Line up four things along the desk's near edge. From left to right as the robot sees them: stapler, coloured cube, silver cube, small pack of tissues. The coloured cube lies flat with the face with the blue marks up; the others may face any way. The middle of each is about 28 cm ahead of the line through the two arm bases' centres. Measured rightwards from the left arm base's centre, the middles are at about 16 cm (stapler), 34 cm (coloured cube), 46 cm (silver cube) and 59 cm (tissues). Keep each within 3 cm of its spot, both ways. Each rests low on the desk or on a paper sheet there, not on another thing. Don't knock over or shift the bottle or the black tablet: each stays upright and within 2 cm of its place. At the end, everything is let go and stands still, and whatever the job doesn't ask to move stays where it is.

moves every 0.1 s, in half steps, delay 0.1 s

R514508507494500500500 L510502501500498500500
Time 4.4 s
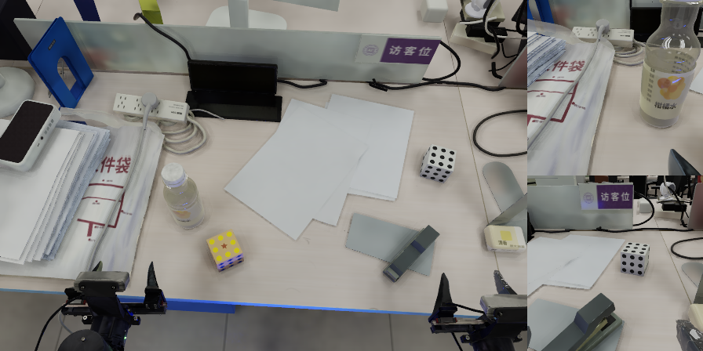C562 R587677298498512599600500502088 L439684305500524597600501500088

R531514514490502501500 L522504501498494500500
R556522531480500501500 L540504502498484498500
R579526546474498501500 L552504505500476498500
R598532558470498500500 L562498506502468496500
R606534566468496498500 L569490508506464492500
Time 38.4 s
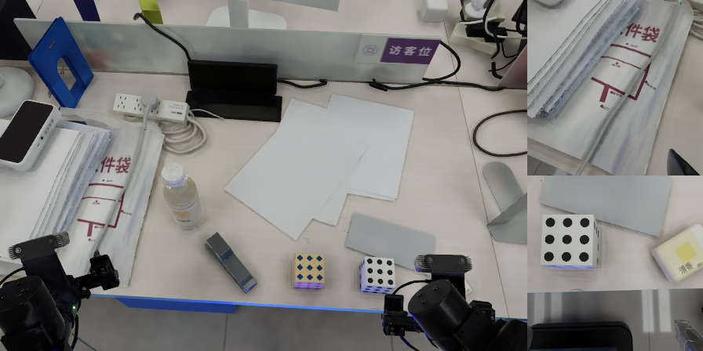C562 R565680286504587549600499494087 L419674303476558578596499530087

done
